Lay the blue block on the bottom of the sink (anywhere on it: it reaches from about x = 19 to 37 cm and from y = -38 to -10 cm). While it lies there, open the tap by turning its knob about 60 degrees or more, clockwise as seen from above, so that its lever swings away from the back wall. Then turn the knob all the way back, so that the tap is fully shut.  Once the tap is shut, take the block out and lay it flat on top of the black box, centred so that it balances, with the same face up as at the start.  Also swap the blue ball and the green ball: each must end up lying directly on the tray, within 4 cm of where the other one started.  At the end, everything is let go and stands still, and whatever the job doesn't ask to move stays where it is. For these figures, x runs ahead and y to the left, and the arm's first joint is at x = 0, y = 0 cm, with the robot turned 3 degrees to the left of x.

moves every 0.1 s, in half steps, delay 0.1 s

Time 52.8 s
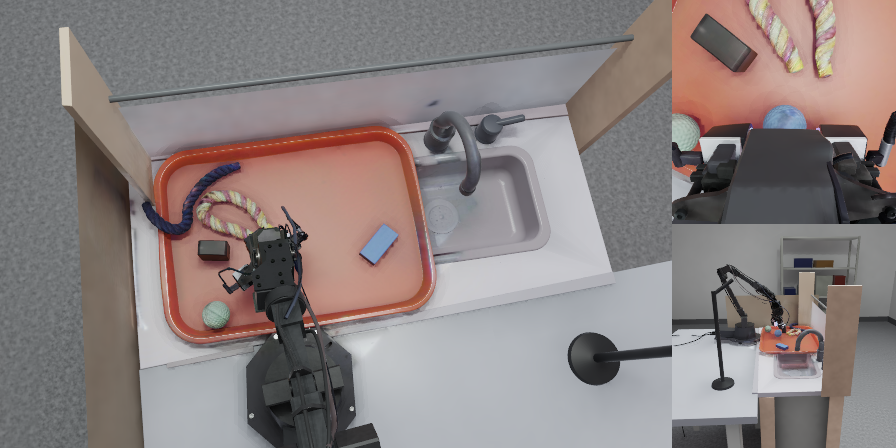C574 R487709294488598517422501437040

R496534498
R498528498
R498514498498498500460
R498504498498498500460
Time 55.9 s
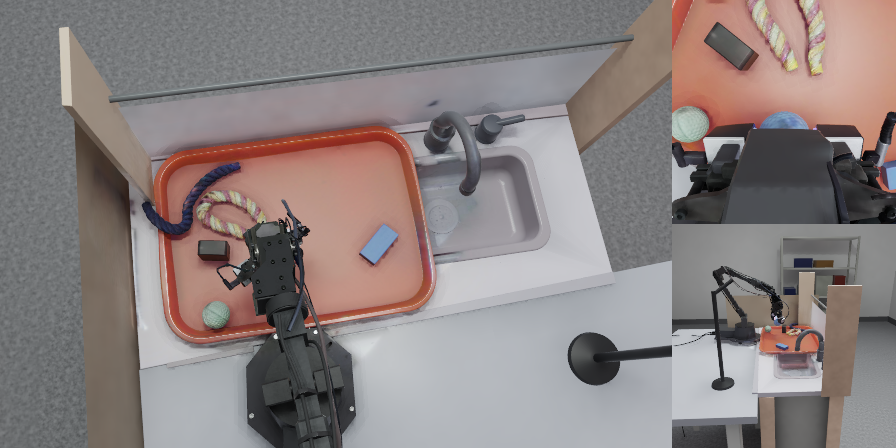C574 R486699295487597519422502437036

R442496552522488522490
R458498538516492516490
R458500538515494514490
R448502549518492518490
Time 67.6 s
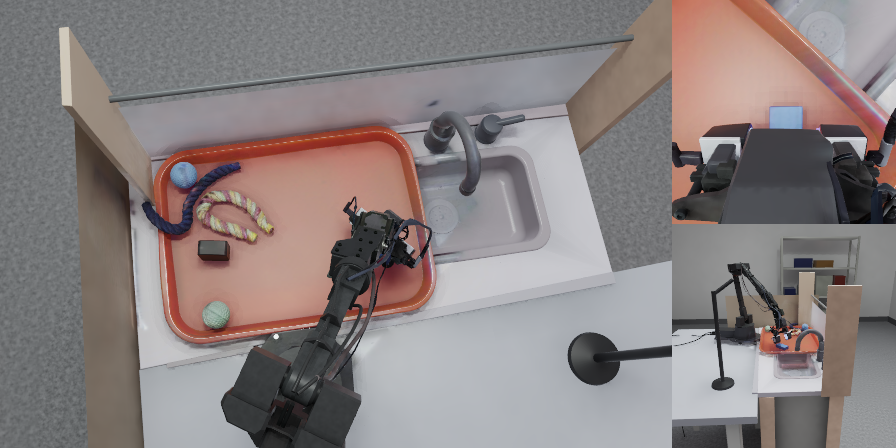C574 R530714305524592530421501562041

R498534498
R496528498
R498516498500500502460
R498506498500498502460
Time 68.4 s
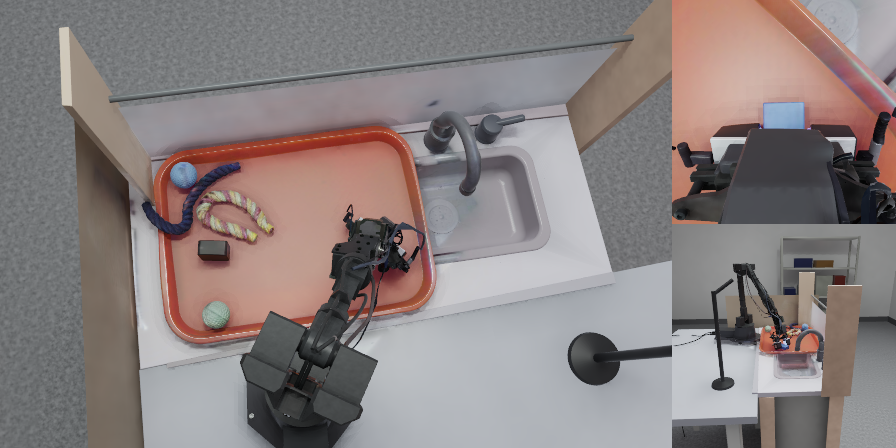C574 R529719305524592530421500561028

R503454508504502500490
R503418508
R507388511506502499490
R507420513508502497490
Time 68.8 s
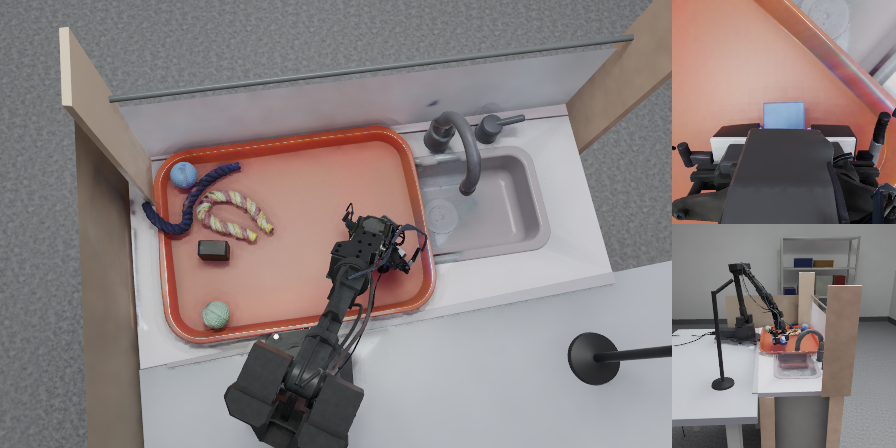C574 R528711304522594527421501562028

R507464513508502497490
R504490504
R504492504
R504492504
R504492502
R504492504
R504492504
R504492504
R504492504
R504492504
R504492504
R504492504
R504494504
R504492504
R504492504
R504494504
R502494502
R504494504
R502494502
R502494502
R502494502
R504496502
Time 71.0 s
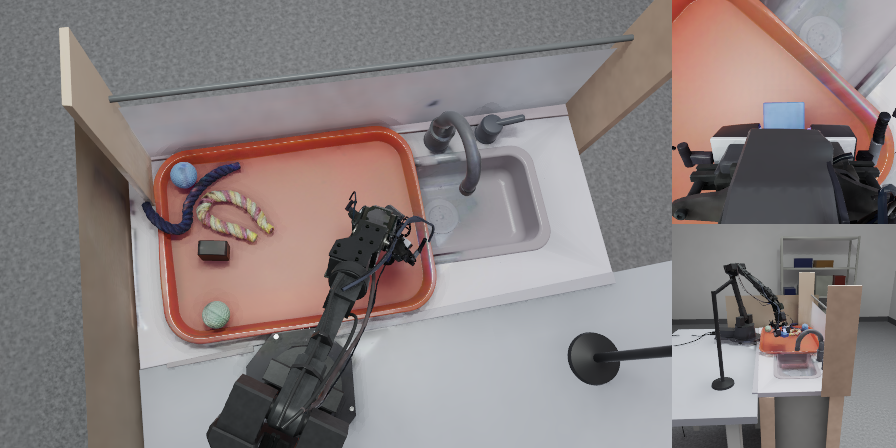C574 R529704305523593530421500562028

R504496504
R502494502
R518496504502494500490
R532500505502486500490
R546500503502478498490
R552500502502472498490
R550500501502470500490
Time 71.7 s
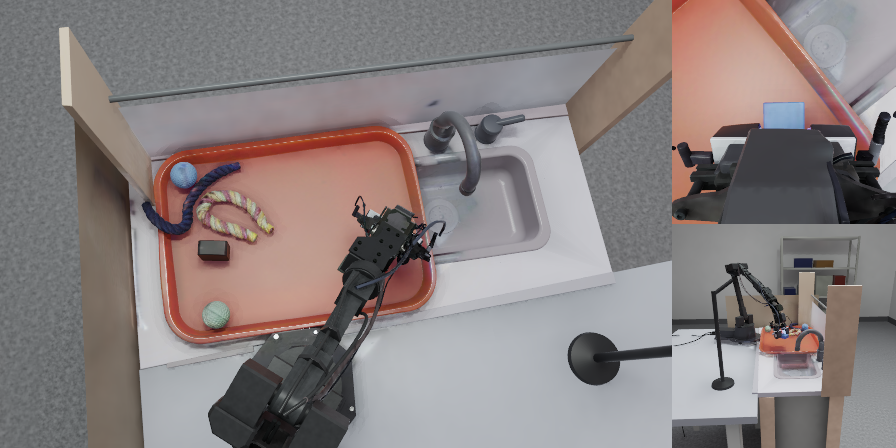C574 R534705305517593533410501544028

R548502501502468502490
R546500501502470502490
R544500501502470502490
R546500503502468500490
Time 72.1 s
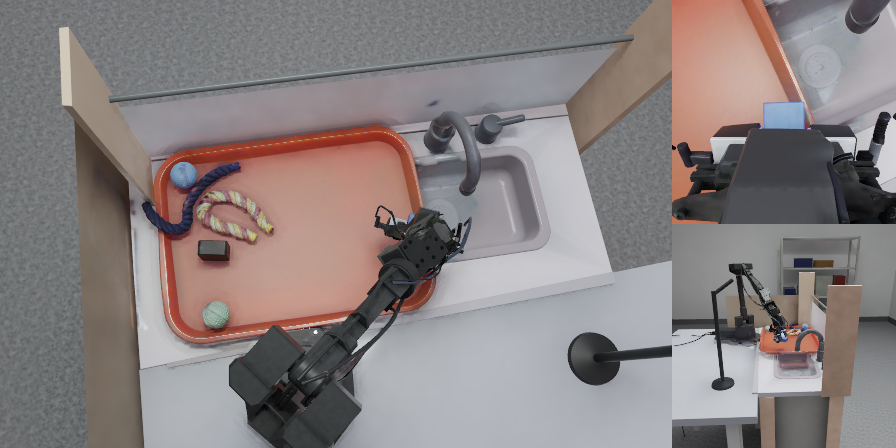C574 R543705305508593537402501518028

R544500503502468502490
R549500507502468502490
R557500508502466500490
R561502511502466500490
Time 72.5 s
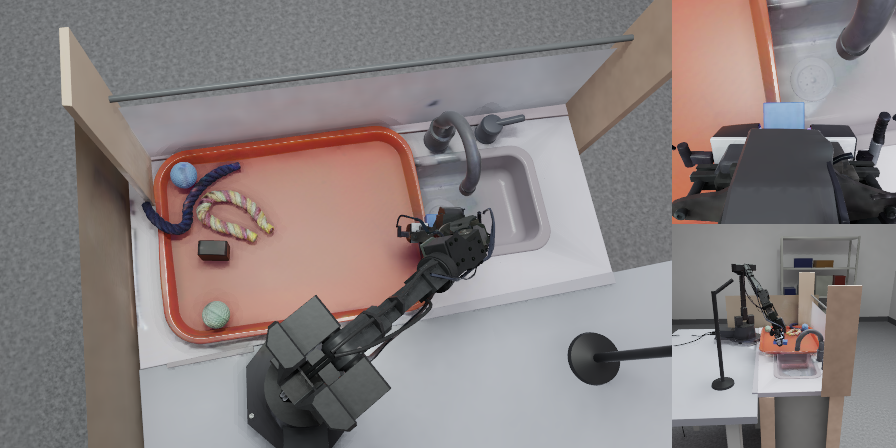C574 R550706306499593537400501495028

R563502513502468500490
R561504513500466498490
R559504512498464498490
R553504516498464498490
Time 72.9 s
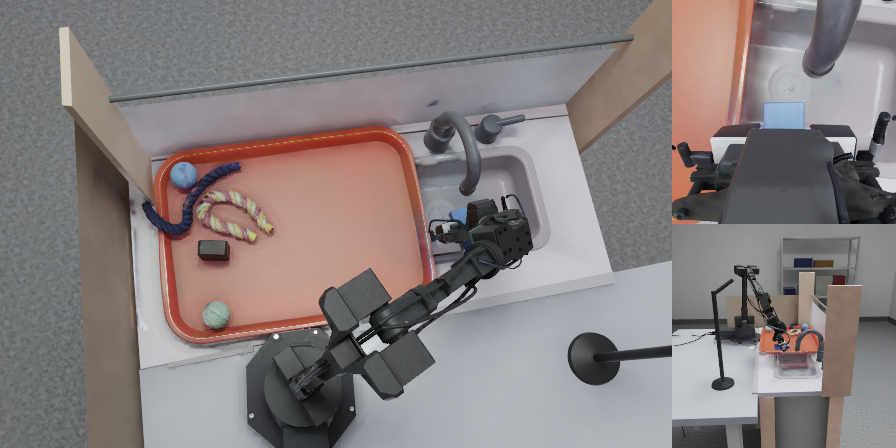C574 R562707310488593534406501465028

R550506518500464498490
R542508519502462500490
R536512518500464500490
R530526523500474498490
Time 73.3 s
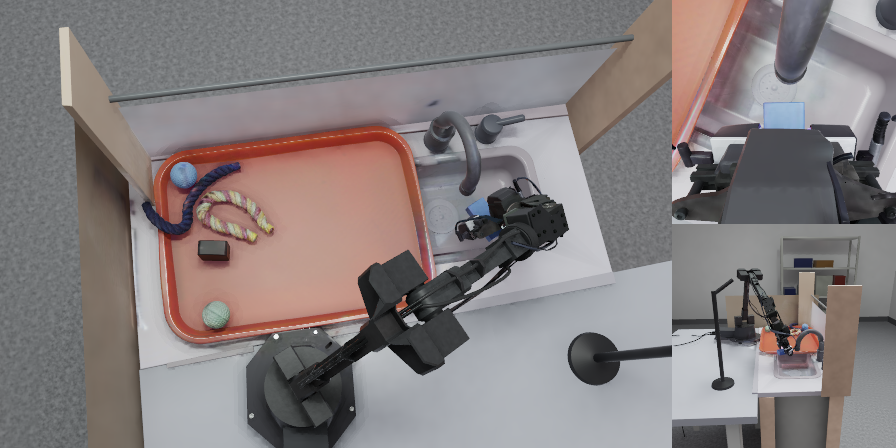C574 R569710314479593529420501440028

R523536531500482498490
R503552528502492500490
R489562525504498502490
R484548520
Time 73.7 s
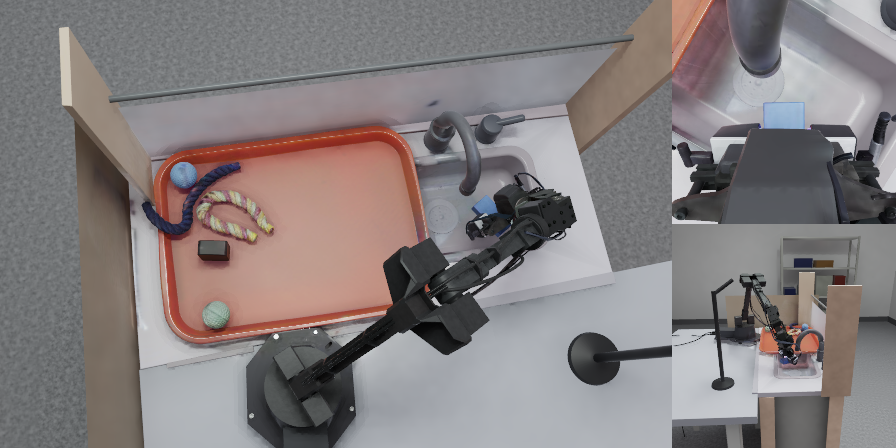C574 R572718318479593529423503436028

R482544514
R485544512
R485544512
R487532509
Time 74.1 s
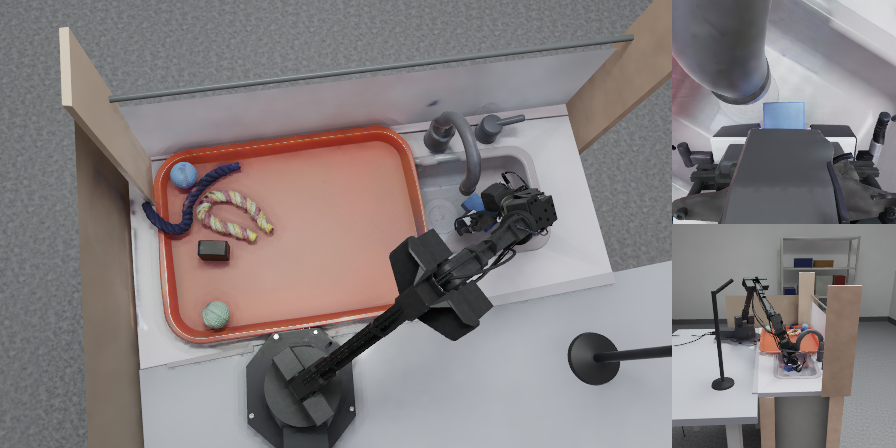C574 R570727321478593529424502436028

R491524507
R493522505
R491522505
R489520505
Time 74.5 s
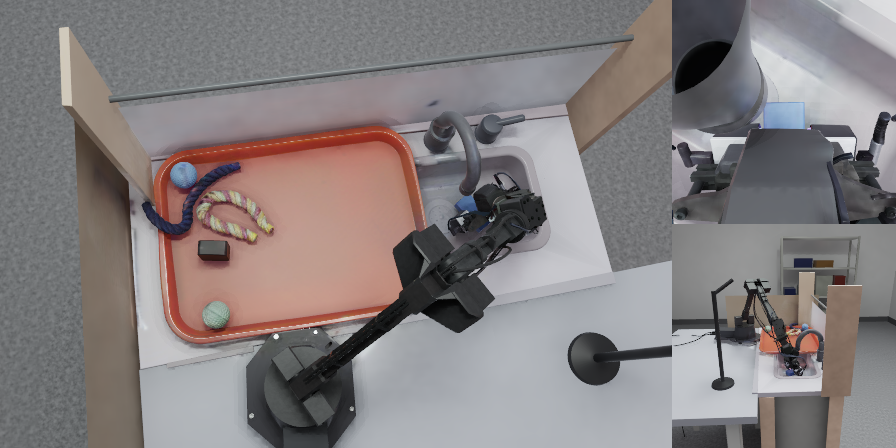C574 R569731322478593529424502436028

R491514505
R494512503
R494514503
R493516505
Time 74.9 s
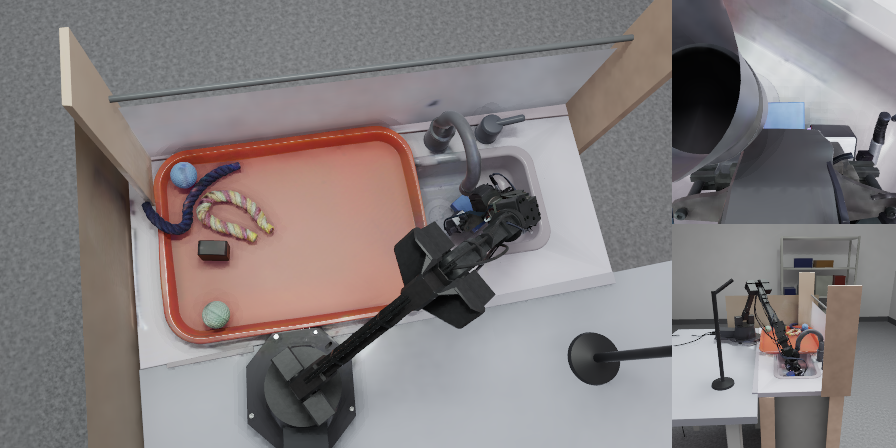C574 R568734323478593529424502436028

R493514505
R494508503500500500514
R498502502500502500514
R498502502500500500512
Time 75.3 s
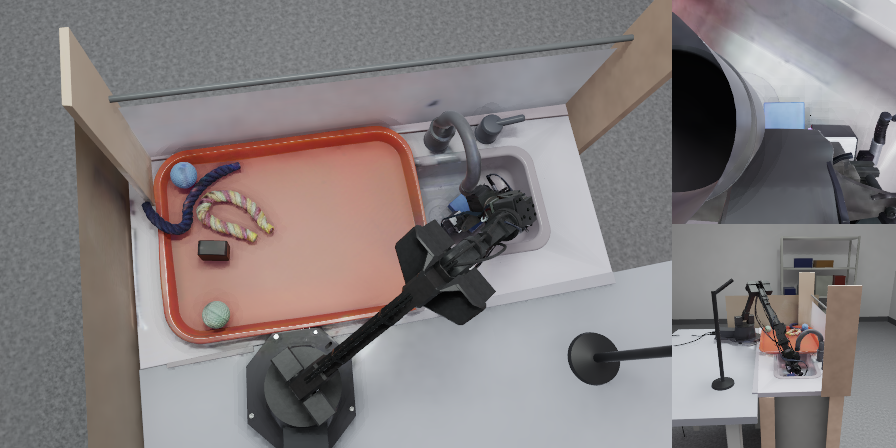C574 R568735323478593529424502436039

R496500502
R496500502
hold
hold
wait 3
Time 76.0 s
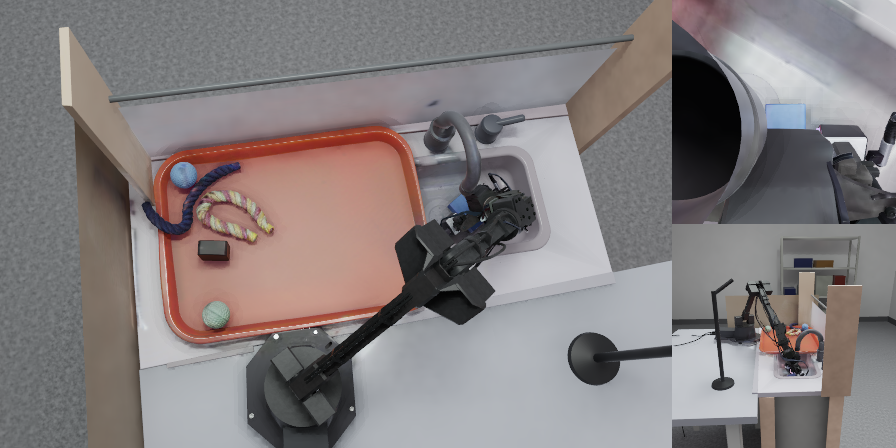C574 R567735323478593529424502435041

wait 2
R513468489
R525438477498502498500
R534406469
R539384470500504496500
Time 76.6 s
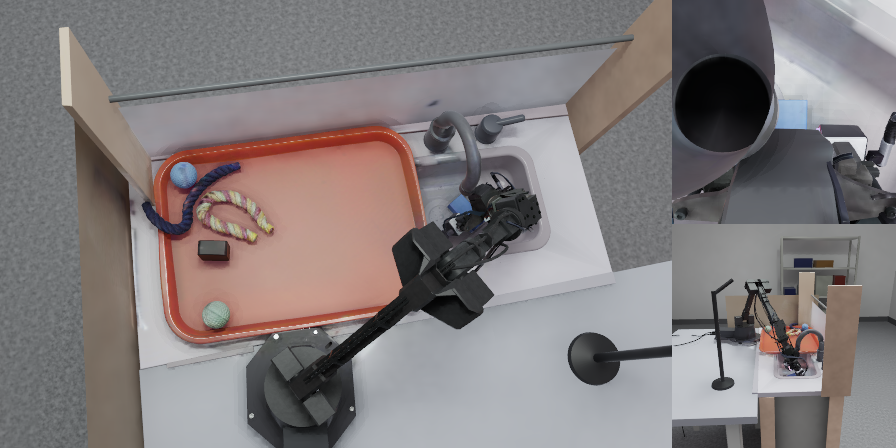C574 R568727320476593527425500434041

R552388486505508492460
R566392499507514491460
R562426525509518491473
R551456548511518493493
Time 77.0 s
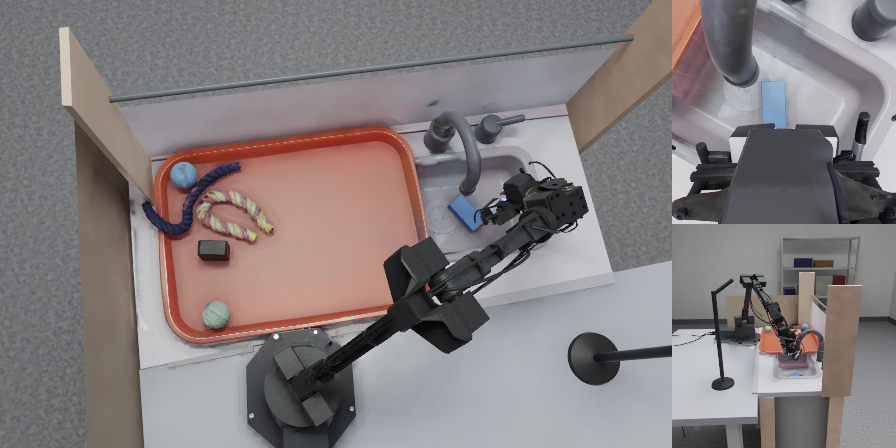C574 R576709320481593531421504439003

R542470557510516497500
R538480560511518495500
R533480568513518491500
R532476572513520489500
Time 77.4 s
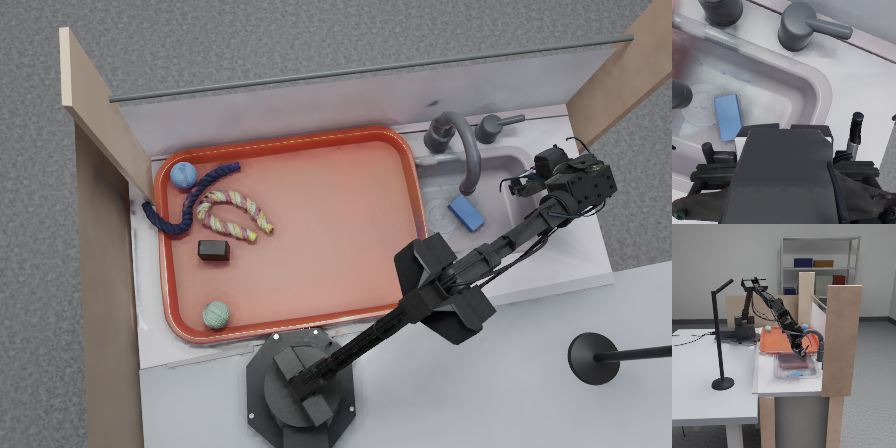C574 R585703330489591540413510452000

R523484545509512493500
R521486545507512491500
R526486557507520489500
R525484565507518487500
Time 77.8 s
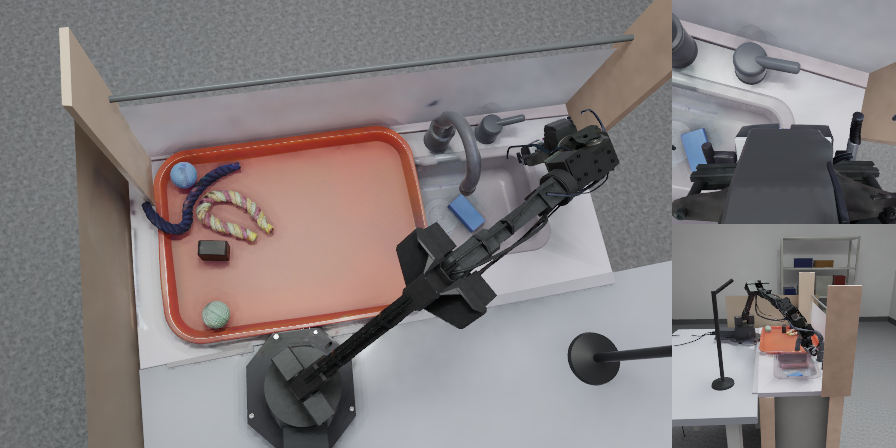C574 R590700342501588548407519467000

R510492572507516491500
R504498575509516491500
R502500573509516491500
R494524558507512493500
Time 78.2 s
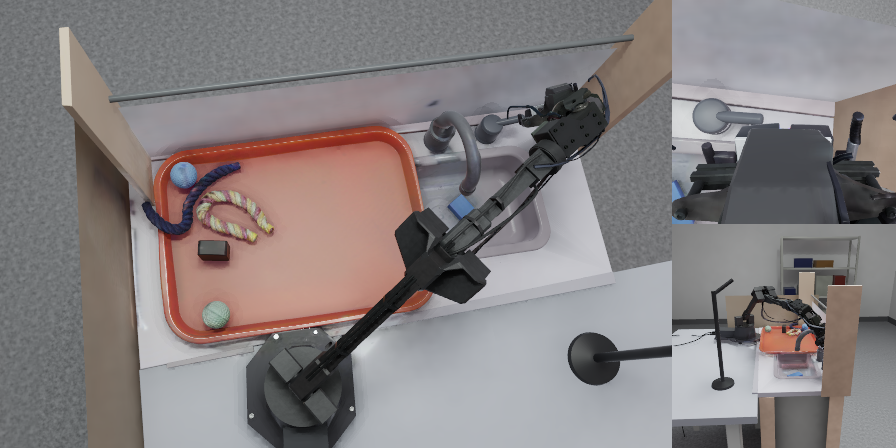C574 R591699356510585552405524480000

R489548543505508494500
R489544523500506498500
R493546505498502502500
R498548500502500502500
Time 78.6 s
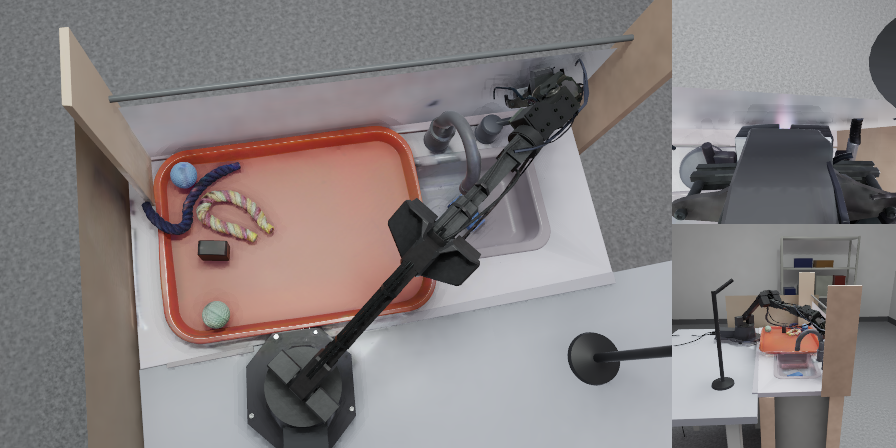C574 R589704363515582555405528484000

R508528481
R517506460502502498500
R518500450
R518488446
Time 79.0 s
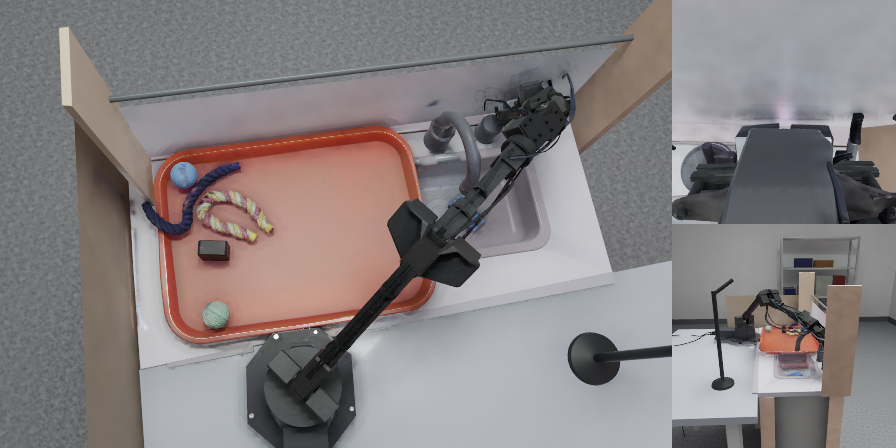C574 R587710361513582556405527483000

R519496440
R515506435496506502500
R506506446496506502500
R495508453
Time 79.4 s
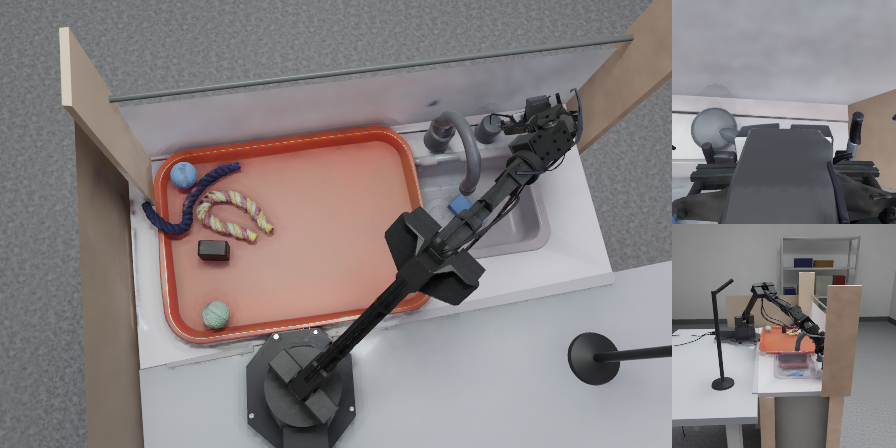C574 R588707352516581557405529485000

R501500468495502510500
R512490481494502517500
R507458491500502522540
R496432496505502525540
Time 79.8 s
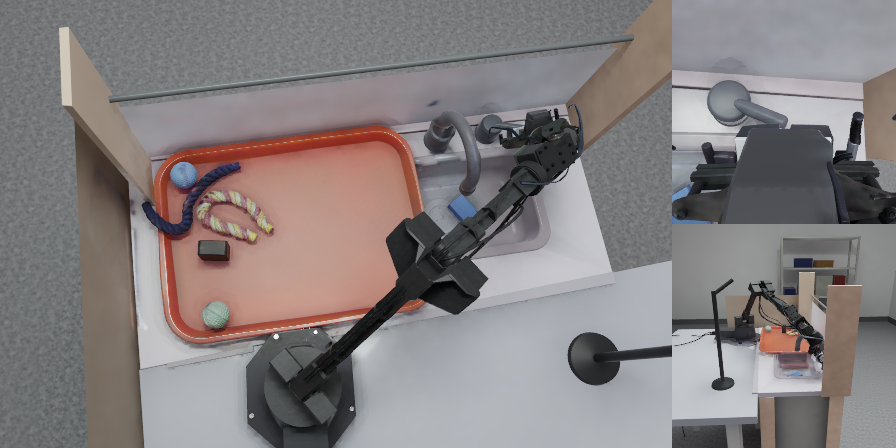C574 R587708348508584554403520483005

R484446496504500519531
R484468496503500510511
R483482494499500508500
R483488494499500508500
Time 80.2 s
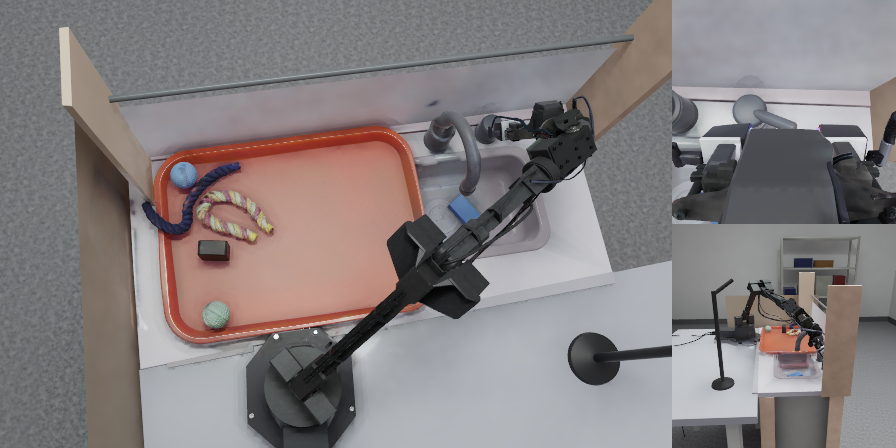C574 R584700348498583555402509483041

R483494494499500508500
R487494493499502506500
R487494494499500506500
R486492496499500506500
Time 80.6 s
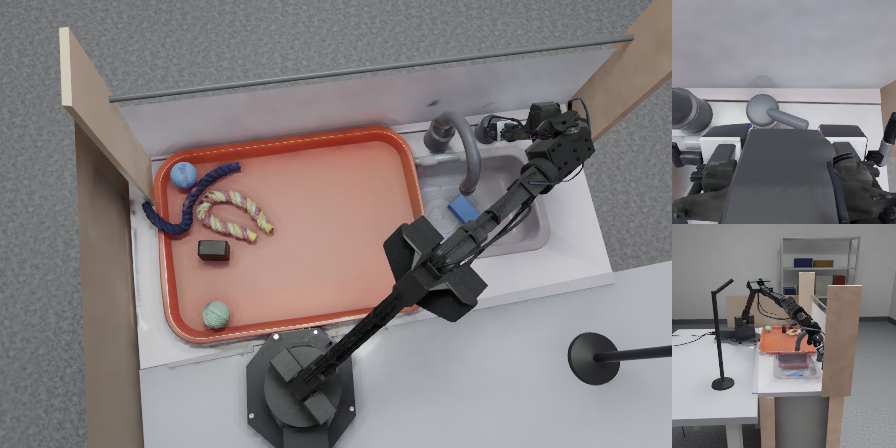C574 R581699347495583555401504484041

R484494496497500506500
R488494497
R494496499
R496498500
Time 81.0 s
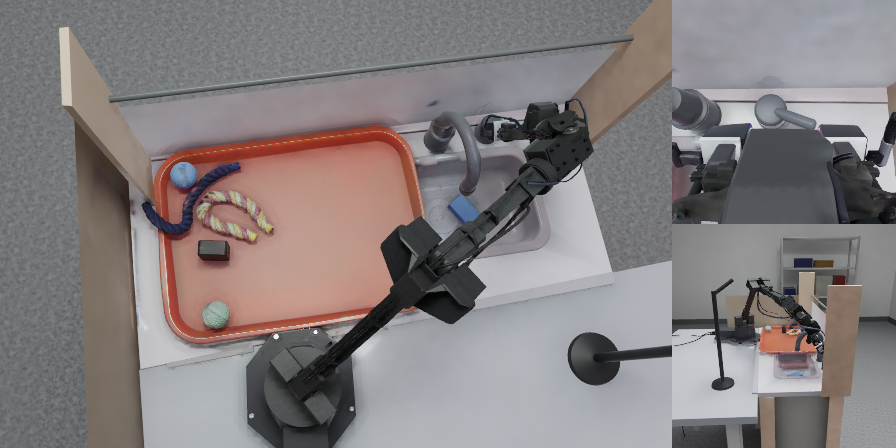C574 R580698346493583555401502485041

R496498498
R498498498
hold
R498498498
R498498498
R498498498
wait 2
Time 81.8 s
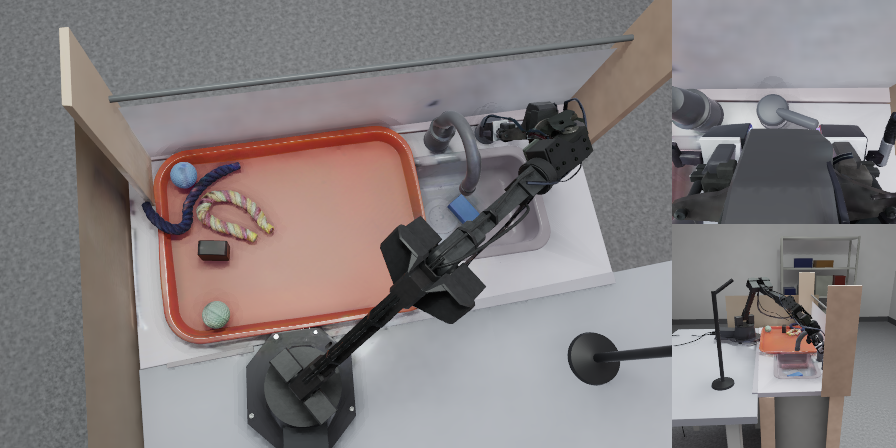C574 R579699346493584554401502484041

hold
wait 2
R516504518499500490460
R532510538498500478460
R540508559501500470474
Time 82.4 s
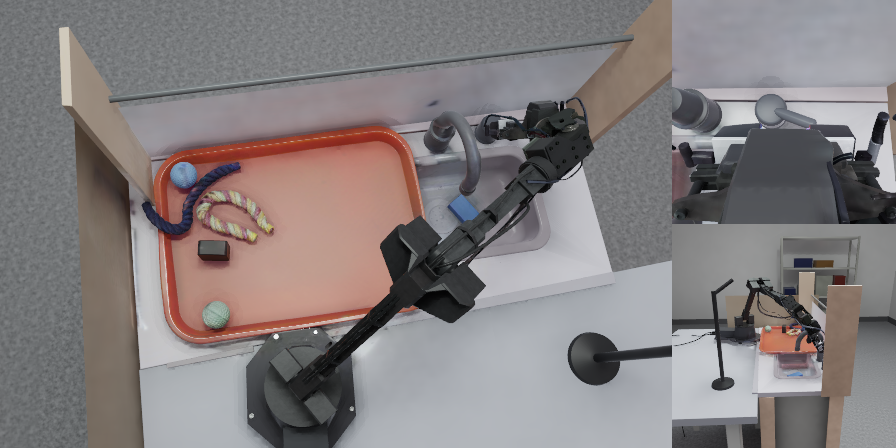C574 R580698347496584553401505485016

R539508571501500468494
R523504551502498478500
R518508538504498482500
R526512539502500480500
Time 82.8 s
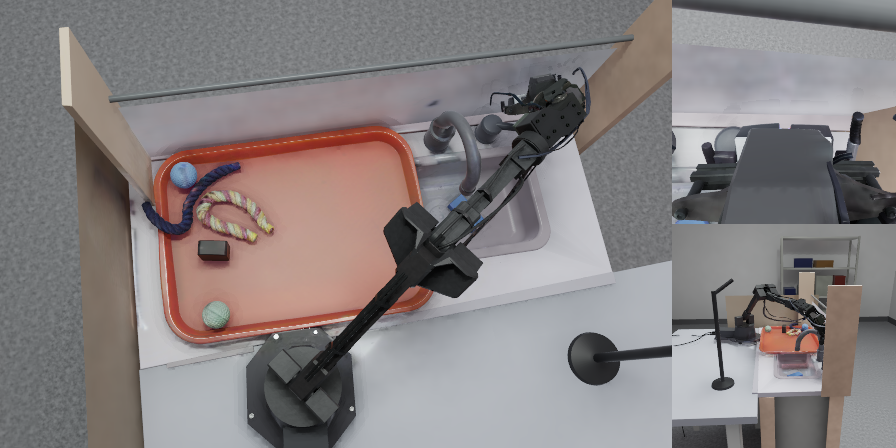C574 R586699358510584554404522484000

R517526528501500488500
R502538516
R497538508500498500500
R500526502
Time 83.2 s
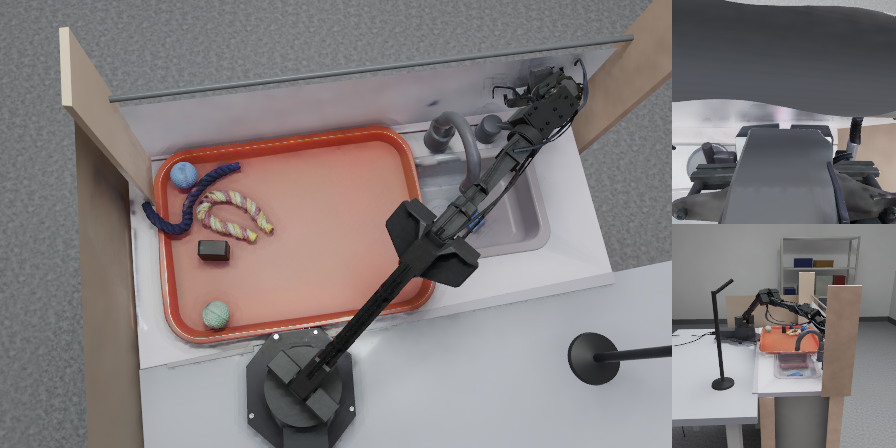C574 R588703362515582555405528485000

R498528500
R500528500
R500528500
R500522502
